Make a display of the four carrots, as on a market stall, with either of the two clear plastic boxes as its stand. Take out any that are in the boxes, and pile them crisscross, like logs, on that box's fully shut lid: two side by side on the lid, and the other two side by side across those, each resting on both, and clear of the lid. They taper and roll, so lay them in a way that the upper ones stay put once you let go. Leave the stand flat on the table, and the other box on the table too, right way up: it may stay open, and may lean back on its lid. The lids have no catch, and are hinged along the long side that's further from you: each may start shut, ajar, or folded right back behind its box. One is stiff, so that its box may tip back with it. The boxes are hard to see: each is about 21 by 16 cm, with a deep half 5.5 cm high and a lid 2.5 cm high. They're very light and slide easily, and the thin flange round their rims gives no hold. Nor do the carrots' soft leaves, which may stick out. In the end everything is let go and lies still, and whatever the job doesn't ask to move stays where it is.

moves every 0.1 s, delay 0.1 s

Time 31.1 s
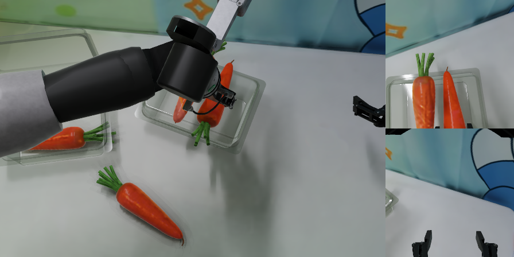C568 R579676340477559577597504526070e573667218 L507678341519594528588497453043e423611290

L467490499503513498500
L473495498501510498500
L475499498501508499500
L476501496501508499500
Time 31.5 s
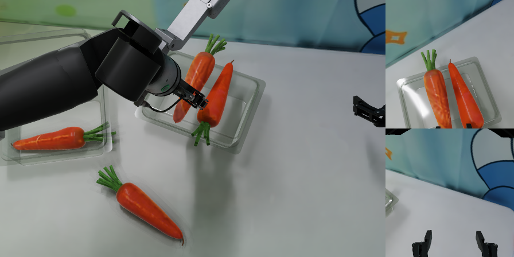C568 R579676340477559577597504526070e573667218 L496675340527592528577497437041e409609284

L478502496500507499500e479489488
L480502497499506499500e482485490
L479499501501505500500
L479498501501505500500
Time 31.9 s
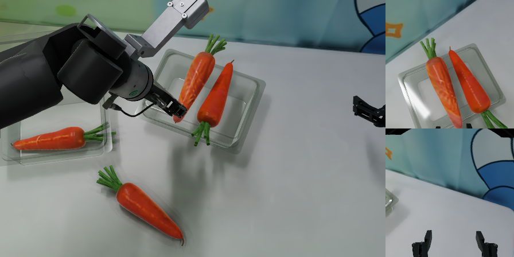C568 R579676340477559577597504526070e573667218 L487677338531592524569495428041e400607279

L480500500501506500500
L481500500501506500500e487482491
L481500499500505500500e488479492
L479498502501505501500
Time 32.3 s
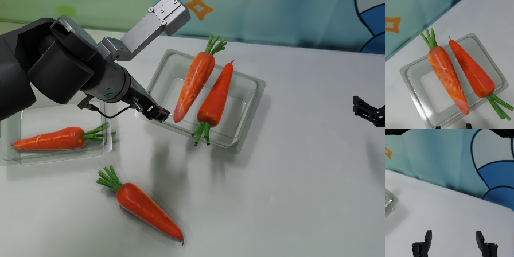C568 R579676340477559577597504526070e573667218 L481679336534592520563494423041e396604275

L479499502501505500500
L480499502500504500500
L479499503500504500500
L480499503501505500500e492485492
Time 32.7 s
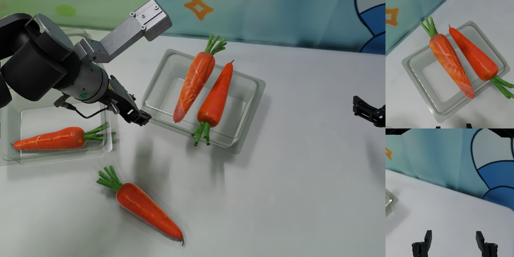C568 R579676340477559577597504526070e573667218 L474680336535592517557493418041e392600272

L475500502501505501500e492485491
L471500502500506501500
L470501503500507501500
L470501503500507501500
